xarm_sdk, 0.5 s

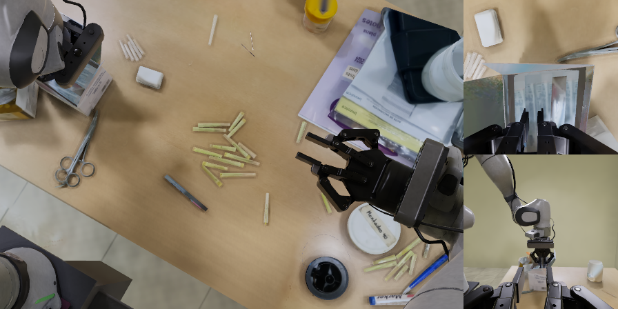R 444 -60 319, -6 100 0, 100 6 0, 30. L 420 433 100, 0 0 -100, -100 3 0, 13. Camera 240 -39 1095, 18 10 -98, 48 -87 0
right.set_servo_cartesian([444.0, -59.9, 319.1, -158.0, -89.9, 71.3])
right.set_gripper_position(286)
left.set_servo_cartesian([420.0, 432.9, 99.6, 180.0, 0.2, -92.0])
left.set_gripper_position(123)

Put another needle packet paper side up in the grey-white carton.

right.set_servo_cartesian([444.0, -59.9, 319.1, -229.3, -89.9, 142.6])
right.set_gripper_position(285)
left.set_servo_cartesian([420.0, 435.7, 98.0, 179.8, 0.4, -92.0])
left.set_gripper_position(267)
